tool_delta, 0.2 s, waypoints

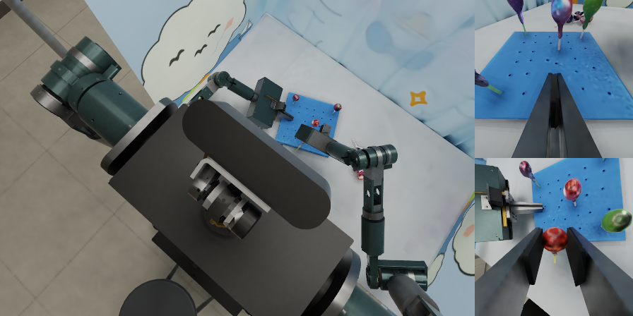R 230 887 290, -16 86 48, 87 35 -35, 24. L 184 975 390, 81 53 -25, -29 0 -96, 0. Camera 1006, 0 97 24, 100 0 0

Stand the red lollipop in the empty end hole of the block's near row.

R497459519504542459493 L500500500500499499500
